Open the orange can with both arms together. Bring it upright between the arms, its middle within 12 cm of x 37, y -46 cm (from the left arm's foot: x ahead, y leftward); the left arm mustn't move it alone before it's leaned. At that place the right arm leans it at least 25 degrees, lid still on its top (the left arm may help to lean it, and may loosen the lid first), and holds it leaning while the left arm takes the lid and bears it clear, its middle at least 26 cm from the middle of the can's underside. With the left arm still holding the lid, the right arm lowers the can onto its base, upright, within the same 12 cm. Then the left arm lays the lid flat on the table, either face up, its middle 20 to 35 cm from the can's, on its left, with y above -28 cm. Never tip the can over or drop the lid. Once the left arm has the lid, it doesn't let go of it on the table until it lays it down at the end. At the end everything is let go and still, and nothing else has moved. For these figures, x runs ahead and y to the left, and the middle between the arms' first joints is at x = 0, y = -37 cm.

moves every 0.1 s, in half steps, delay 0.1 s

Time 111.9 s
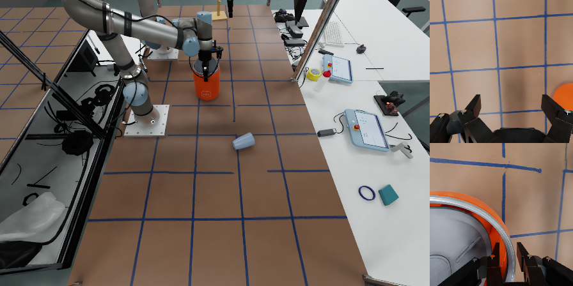C559 R493682468500597476501476403027 L534642571513599499495500400089

R502422518 L491504478
R501406516508500499500 L478510446496500501494
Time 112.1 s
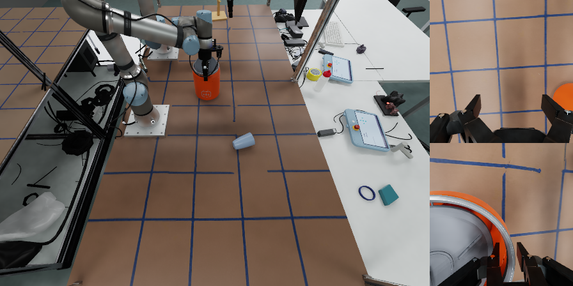C559 R493680469500597476501476403027 L534642571513599499495500400089

R501396510515500499500 L464518417495498504494
R501422479542500501500 L447524376491498505487
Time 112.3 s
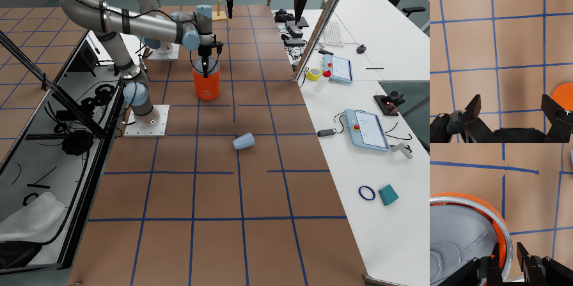C559 R493674470500597476501476403027 L533642569513599499495499400089

R501450447565500500500 L434530343487498506487
R504478421589500500500 L424534319487498506485
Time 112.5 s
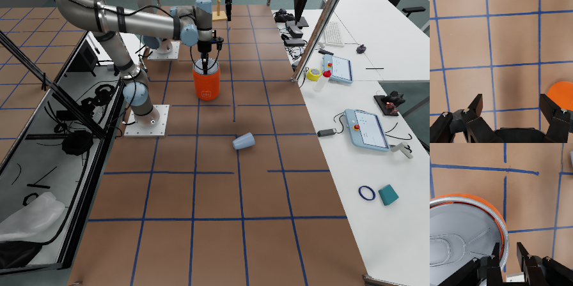C559 R493669470499598483501483402027 L530644562512599497495498400083

R503498406602500498500 L417538304486498509486
R503514413611500497500 L414542297486498509485
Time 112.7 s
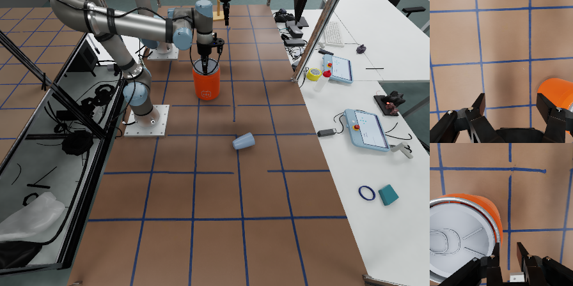C559 R492668465498600500501500400027 L526645552511599494496495400076

R504522423614502496500 L410544292486498509486
R507538449616504495490 L410544290486498509485
